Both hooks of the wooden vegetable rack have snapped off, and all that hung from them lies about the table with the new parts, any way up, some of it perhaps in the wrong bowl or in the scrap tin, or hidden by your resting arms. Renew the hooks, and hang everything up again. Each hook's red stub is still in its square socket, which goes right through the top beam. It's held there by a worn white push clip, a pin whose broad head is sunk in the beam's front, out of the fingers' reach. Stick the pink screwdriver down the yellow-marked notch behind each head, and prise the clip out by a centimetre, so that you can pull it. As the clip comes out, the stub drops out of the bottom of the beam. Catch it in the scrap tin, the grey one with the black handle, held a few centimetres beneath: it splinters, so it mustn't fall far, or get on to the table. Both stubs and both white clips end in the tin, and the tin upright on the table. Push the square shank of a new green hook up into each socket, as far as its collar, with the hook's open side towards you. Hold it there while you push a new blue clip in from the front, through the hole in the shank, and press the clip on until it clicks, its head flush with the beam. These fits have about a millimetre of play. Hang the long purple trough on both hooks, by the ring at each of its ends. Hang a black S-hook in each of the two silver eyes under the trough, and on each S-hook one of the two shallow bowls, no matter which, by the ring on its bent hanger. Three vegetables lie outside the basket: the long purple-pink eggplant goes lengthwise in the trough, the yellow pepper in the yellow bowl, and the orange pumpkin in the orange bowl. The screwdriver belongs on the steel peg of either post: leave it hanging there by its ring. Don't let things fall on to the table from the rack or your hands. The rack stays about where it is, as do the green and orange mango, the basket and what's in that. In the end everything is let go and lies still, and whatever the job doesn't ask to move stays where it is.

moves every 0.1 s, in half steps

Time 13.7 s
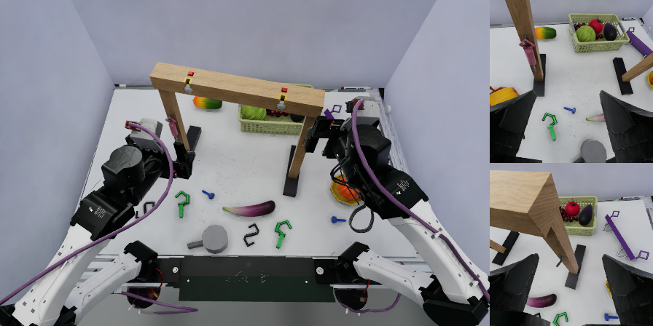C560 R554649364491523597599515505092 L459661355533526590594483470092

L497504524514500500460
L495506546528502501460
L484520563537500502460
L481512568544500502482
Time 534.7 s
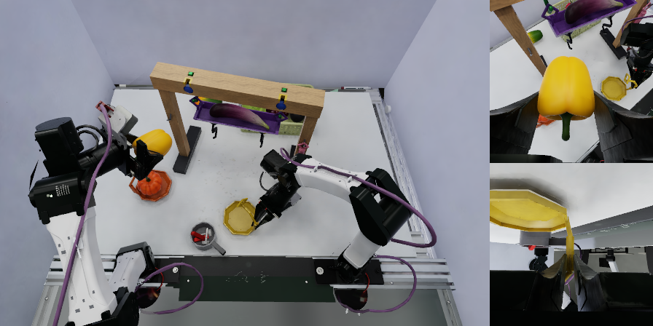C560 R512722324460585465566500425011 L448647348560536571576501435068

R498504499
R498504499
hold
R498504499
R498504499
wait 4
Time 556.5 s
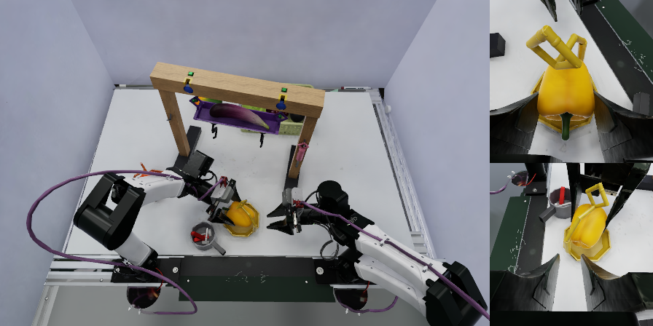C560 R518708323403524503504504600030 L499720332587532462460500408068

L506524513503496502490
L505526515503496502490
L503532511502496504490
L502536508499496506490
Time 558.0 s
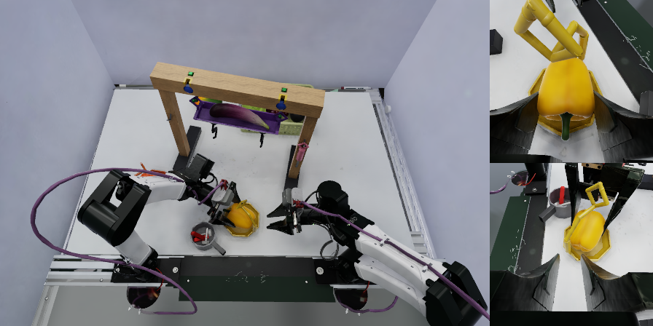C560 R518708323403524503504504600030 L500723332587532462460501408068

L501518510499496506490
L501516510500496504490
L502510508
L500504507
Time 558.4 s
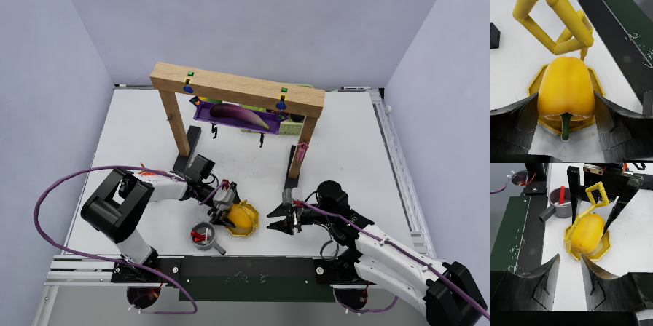C560 R518708323403524503504504600030 L500725333587533463461499408068

L500502504
hold
hold
L499502502502500501514
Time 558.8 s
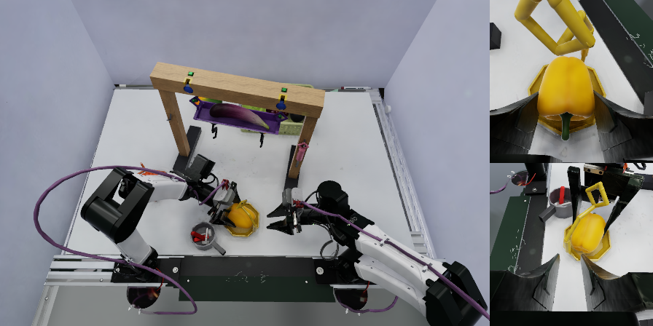C560 R518708323403524503504504600030 L500725333587533463461500408068

L499502502502500501513
L499502502502500501512
hold
hold
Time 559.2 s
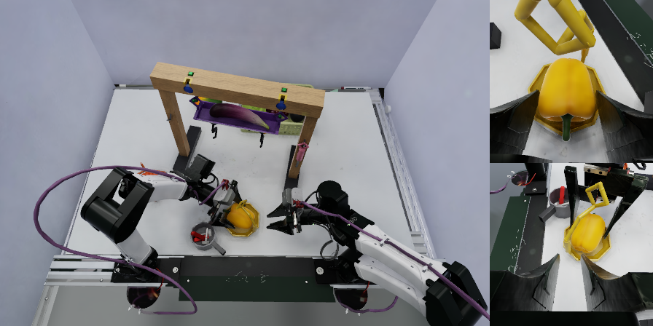C560 R518708323403524503504504600030 L500725333587534463461500408080

hold
hold
L493486507501500498500
L485472512503502495500
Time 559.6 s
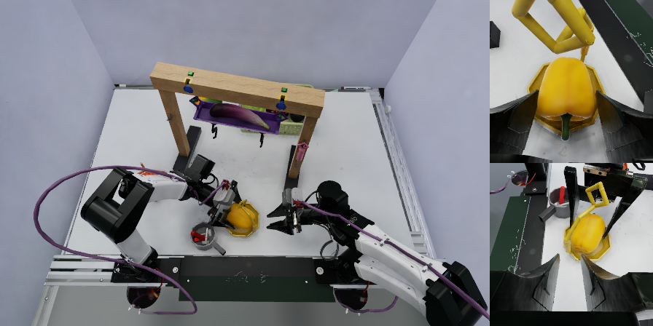C560 R518708323403524503504504600030 L500726332586534463461499408080

L480468516503502495500
L478464519504502493500
L477470514501502494500
L477476507497502493500
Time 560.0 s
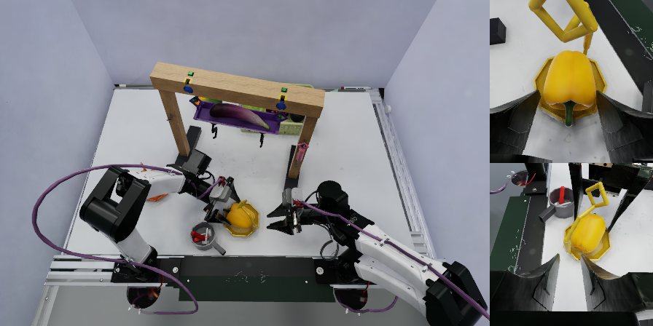C560 R518708323403524503504504600030 L496724335586536464461501408080

L478478505497502493500
L478476505496502491500
L480474506496502491500
L479472508496502491500
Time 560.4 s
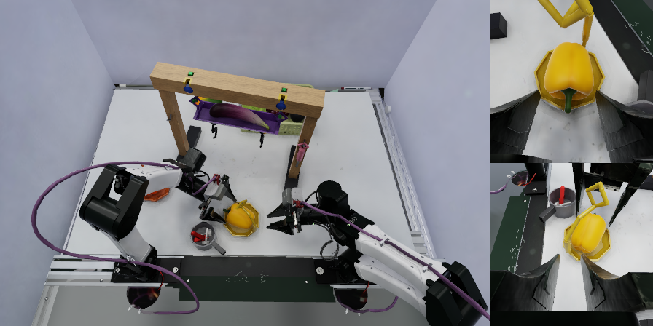C560 R518708323403524503504504600030 L492723337586537464461501408080

L480472509496500491500
L480472509495500492500
L468462518492486495500
L454452528490474496500
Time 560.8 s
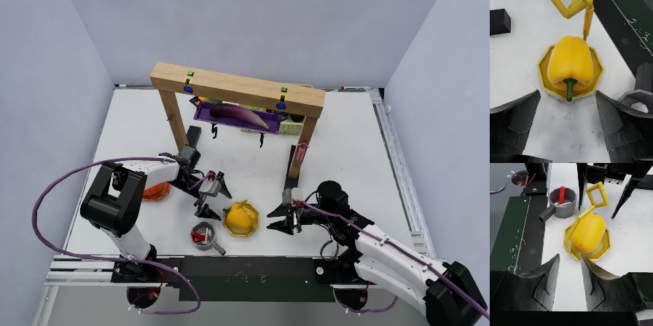C560 R518708323403524503504504600030 L488722339586537466463500407080

L437440536490460496500
L429426538494452499500
L423430525492448497500
L420442511489448498500
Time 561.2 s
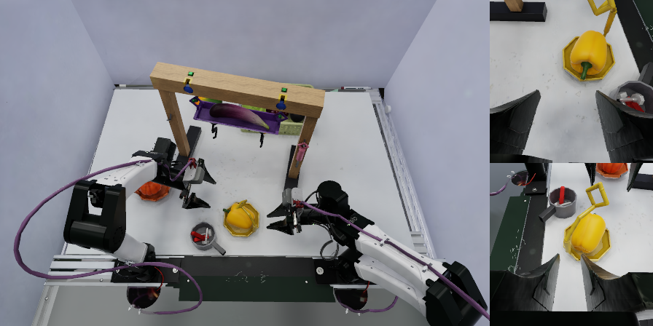C560 R518708323403524503504504600030 L477712347592537489487503401080

L444466498487464499500
L445474494487462499500
L441478492488460497500
L428478488490450496500
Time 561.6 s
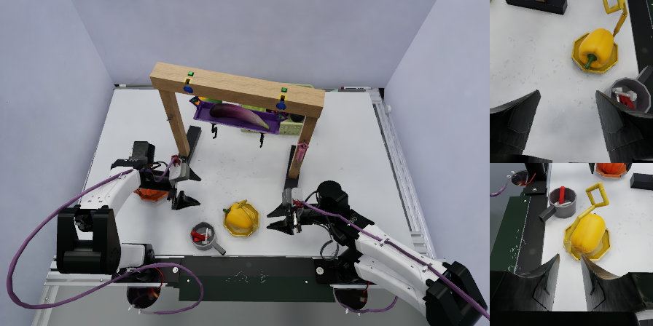C560 R518708323403524503504504600030 L467708348593536508507502400080

L421474495495446497500
L428482490493448496500
L432488488493448493500
L435496487493448493500
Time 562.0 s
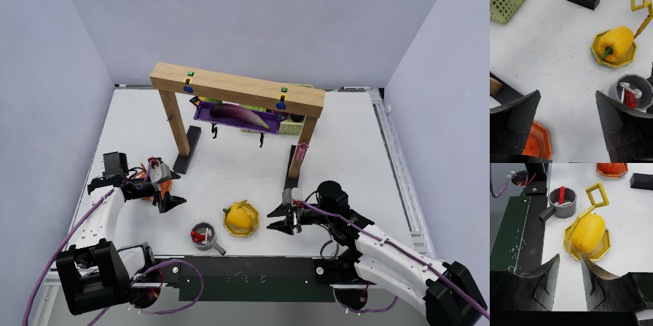C560 R518708323403524503504504600030 L455704348587535534535505407080

L436496488494446491500
L437494491496448491500
L438494494496448491500
L436492497499448490500
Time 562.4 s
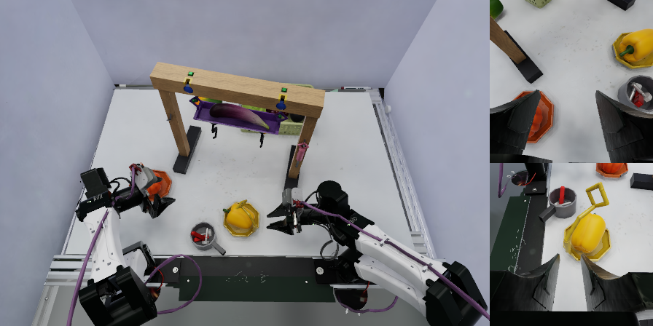C560 R518708323403524503504504600030 L444703347574533558560506420080

L434492499499450490500
L427494504502448489500
L419494508505450492500
L414500512507454493500
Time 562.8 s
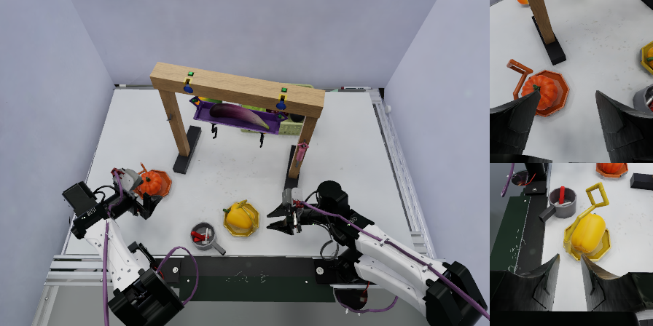C560 R518708323403524503504504600030 L432702347555532578581505441080

L412502516509458496500
L424502516509468496500
L426508517508472495500
L428512516506474494500
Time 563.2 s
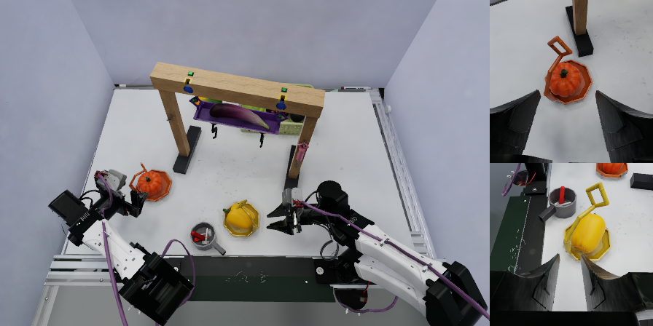C560 R518708323403524503504504600030 L419704349538530587591506458080

L432516514506476494500
L440512512508480495500
L453506511508486498500
L467506515507488497500
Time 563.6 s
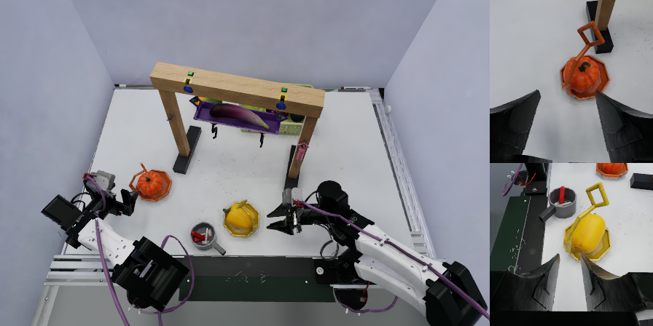C560 R518708323403524503504504600030 L411707350530529591595504468080

L480508516505492496500
L488508516504494498500
L492506514
L499508513501498498500
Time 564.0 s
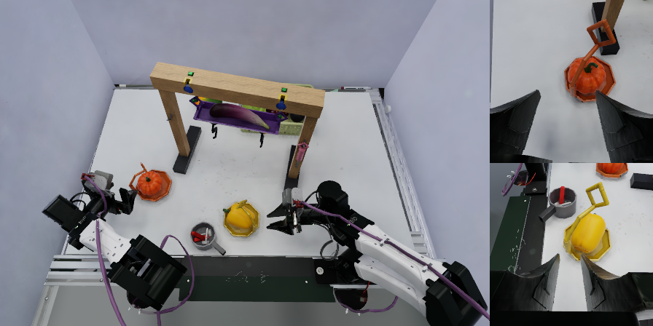C560 R518708323403524503504504600030 L410709352528528592595503470080

L504512512
L505512510
L505512510499500497500
L502506508
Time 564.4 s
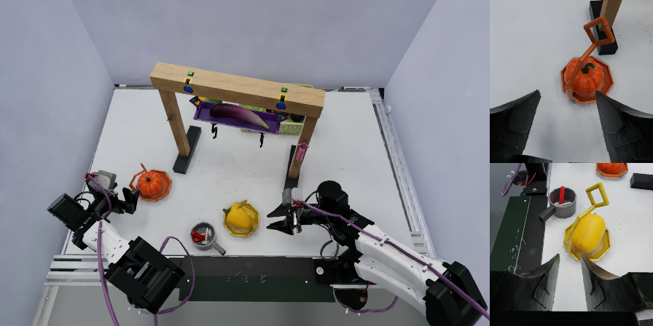C560 R518708323403524503504504600030 L411711353529528591595501469080

L499502506
L495502504
L496502502
L496502502
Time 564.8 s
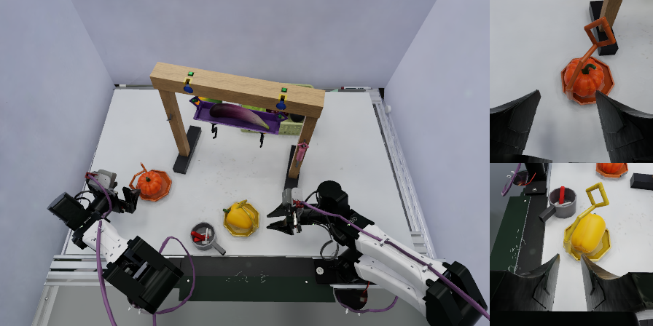C560 R518708323403524503504504600030 L411711353529528591595501469080

hold
hold
hold
hold
hold
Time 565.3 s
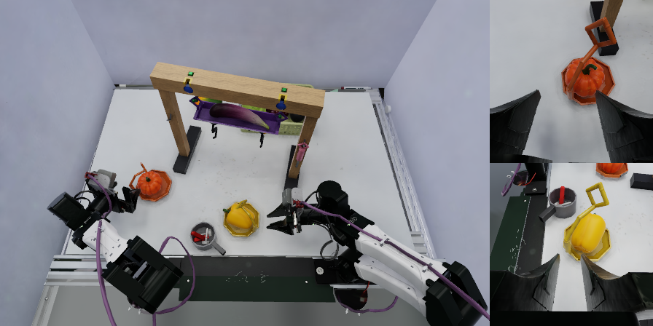C560 R518708323403524503504504600030 L411711354529528592595501469080

hold
hold
hold
hold
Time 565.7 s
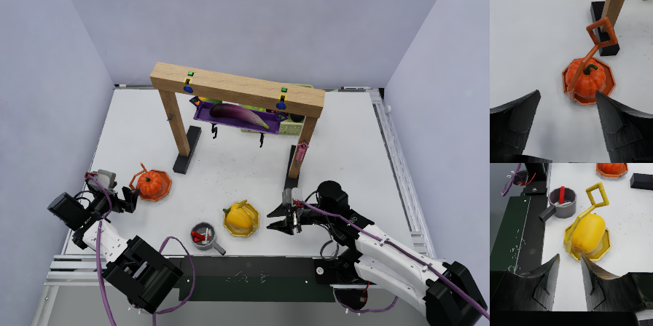C560 R518708323403524503504504600030 L411711354529528592595501470080

R490502505503504502500
R480502509505508503500
R472508506505508503500
R471510508502510504500
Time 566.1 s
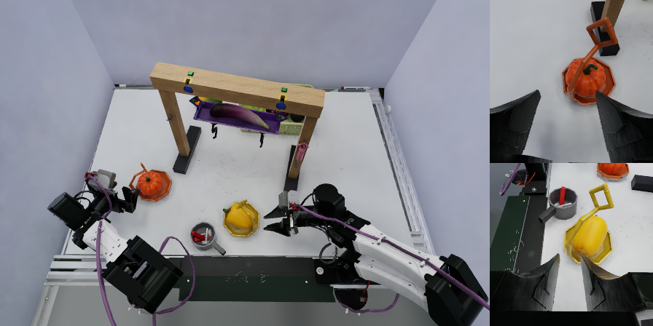C560 R515710322403524504504502600030 L411711354529528592595501470080

R473508509501510506500
R473506509503512507500
R473504509503510507500
R472502506503508507500
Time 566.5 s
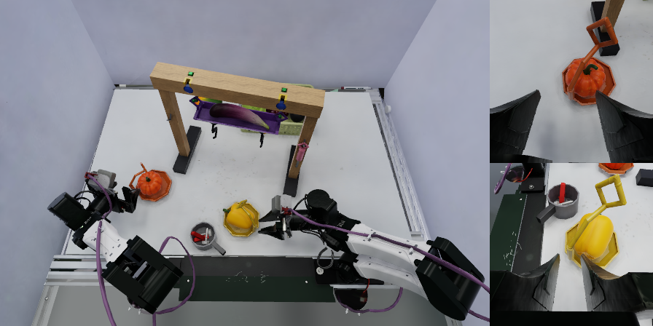C560 R512714322403525505506502600030 L411711354529528592595501470080

R479502508501508506500
R484500507500506504500
R489496507501506506500
R489494507501504506500
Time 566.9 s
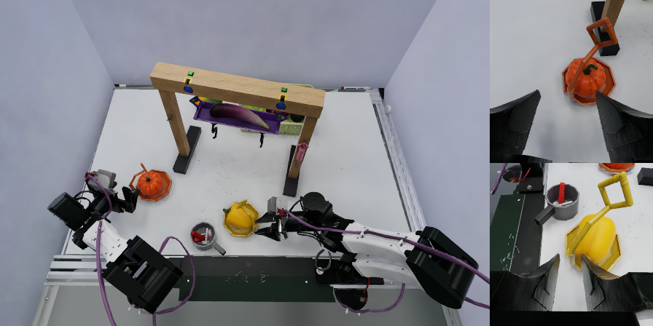C560 R510716322403525506507502600030 L411711354529528592595501470080

R490496505500504504500
R490496505
R491496506
R490496505
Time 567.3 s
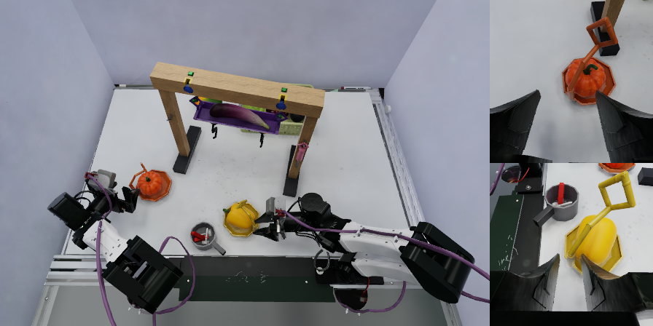C560 R508717322403525506507502600030 L411711354529528592595501470080

R490496505
R491496504
R490494505
R490494505
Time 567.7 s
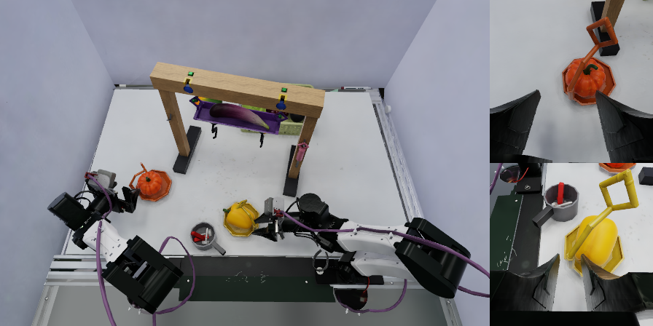C560 R507718322403525506507502600030 L411711354529528592595501470080

R491498504
R491498504
R493496503
R495494504
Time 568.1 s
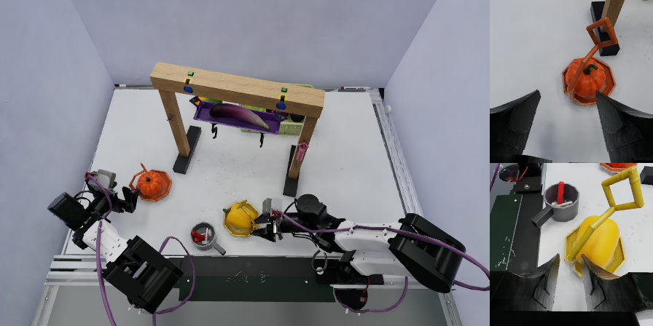C560 R507718322403525506507502600030 L411711354529528592595501470080

R496492502
R496492502
R498494503
R498496503
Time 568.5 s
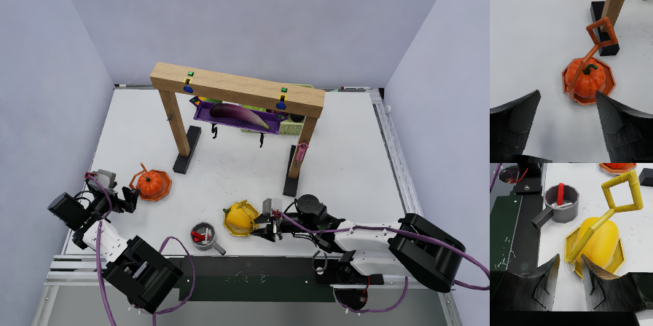C560 R506718322403524506507502600030 L411711354529528592595501470080

R498496503
R498496503
R498496503
R500496504
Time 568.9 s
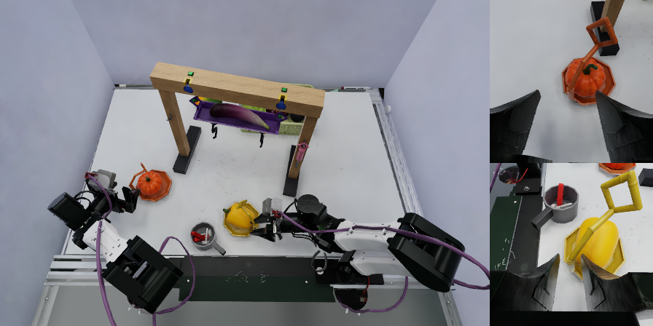C560 R506718322403524507507502600030 L411711354529528592595501470080

R499496502
R499496502
hold
hold
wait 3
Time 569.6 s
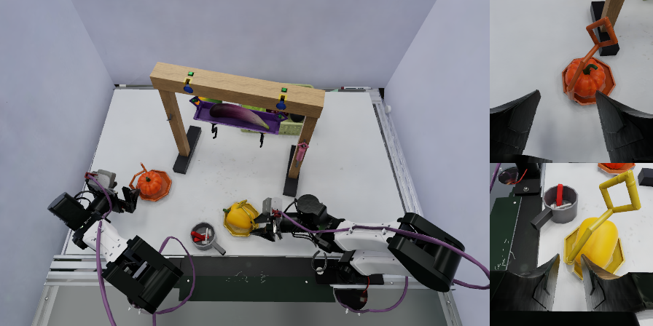C560 R506718322403524507508503600030 L411711354529528592595501470080

hold
hold
R500498500500500500470
R500498500500500500470
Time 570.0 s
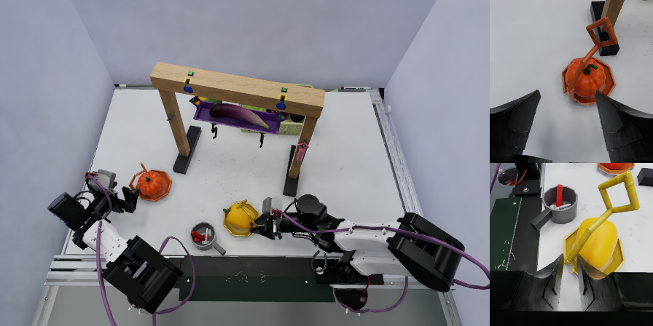C560 R506718322403524507508503600015 L411711354529528592595501470080

R500498500500500500482
R500498500500498500491
R500498500500498500491
R500498500500500500491
R498484503
R497470505499500497491
R496458502
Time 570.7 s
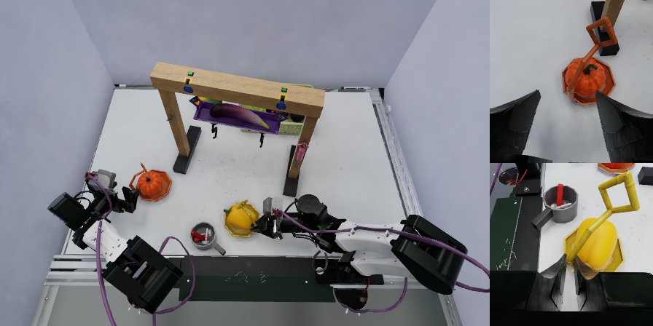C560 R507717322403524507508504600011 L411711354529528592595501470080

R495448504
R492438505502498504491
R492434502504496505491
R492448502504498505491
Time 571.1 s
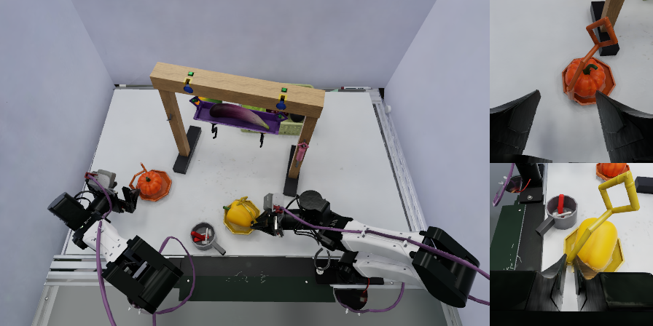C560 R506710322403524507508503600011 L411711354529528592595501470080

R492460502
R494480501
R495490504500500500491
R497492505
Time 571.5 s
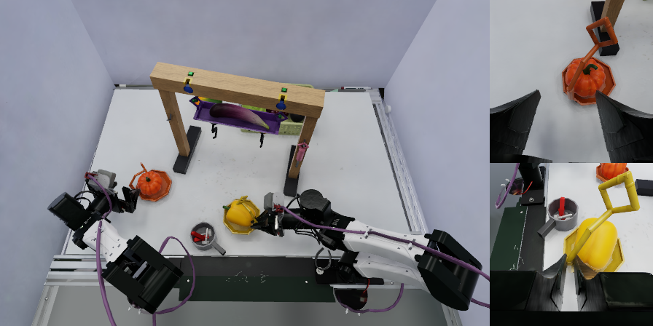C560 R506709322403524507508503600011 L411711354529528592595501470080

R499498506501500498491
R499500506
R499498506
R499496506
R499494506
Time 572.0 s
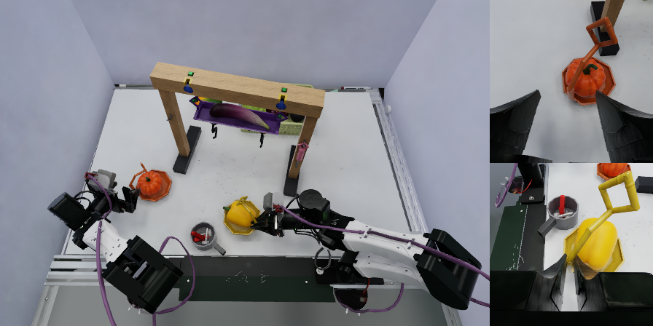C560 R506710321403525507508504600011 L411711354529528592595501470080

R499492506
R499492506
R499492506
R499492506
R499492506
R497492508
R497492508
R497490508
R497490508
R497492508
R497492524502514501491
R496494540500528500491
R492492554500536500491
R487488558502540501491
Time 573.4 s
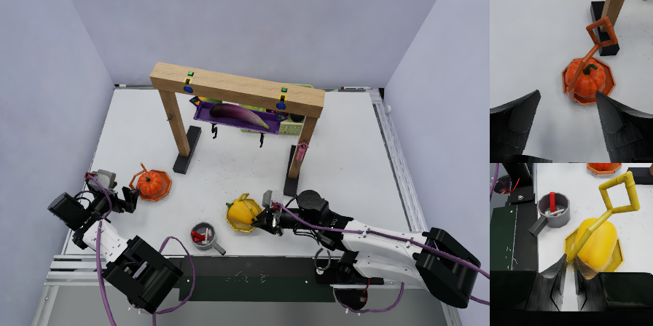C560 R507712325405528516519506598011 L411711354529528592595501470080

R485480561502540504491
R480468565506540509491
R478458569508542510491
R477452571510542511491
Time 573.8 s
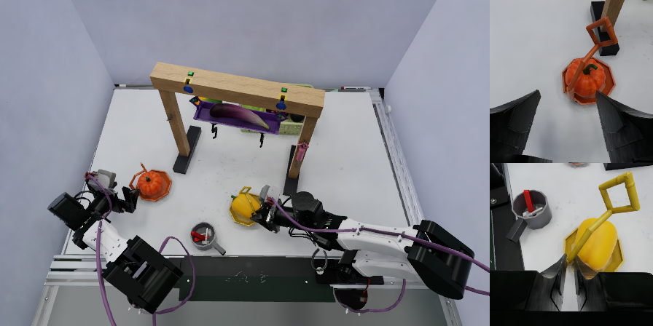C560 R506715331411532532536506593011 L411711354529528592595501470080

R479450567509542513491
R484452568510542514491
R487454565509542513491
R488454564509542513491
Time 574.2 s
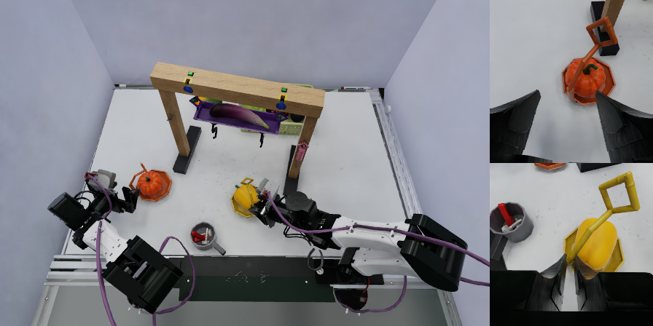C560 R506715338419533548552504585011 L411711354529528592595501470080

R490450562510542514491
R491450560510542514491
R494452558510542514491
R497452557510542514491
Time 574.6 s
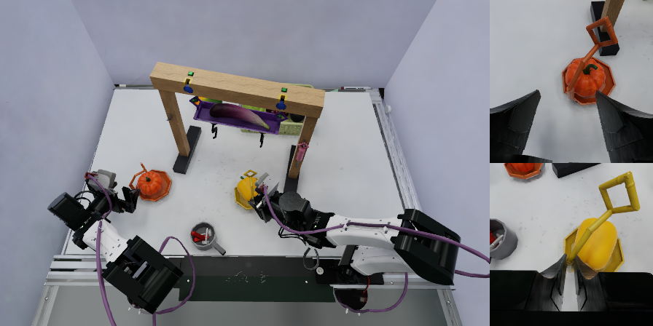C560 R506714344428532562566503575011 L411711354529528592595501470080

R497452557509542515491
R498454556509542515491
R497454554509540515491
R494454551510536514491
